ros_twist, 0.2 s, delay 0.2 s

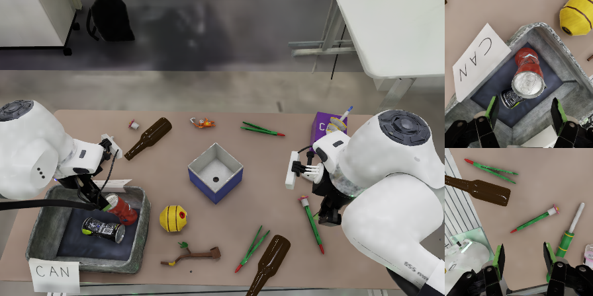R 293 -243 242, 4 8 -100, 97 -23 2, 58. L 355 308 158, -11 -16 -98, -74 -64 18, 74. Camera 28 -5 952, 51 -2 -86, -2 -100 0

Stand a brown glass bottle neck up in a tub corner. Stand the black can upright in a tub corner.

right_twist: {linear: {x: -0.080, y: 0.086, z: -0.082}, angular: {x: -0.16, y: 0.10, z: 0.66}}
right_gripper: {position: 0.057}
left_twist: {linear: {x: -0.021, y: 0.058, z: -0.047}, angular: {x: -0.13, y: -0.17, z: -0.68}}
left_gripper: {position: 0.074}
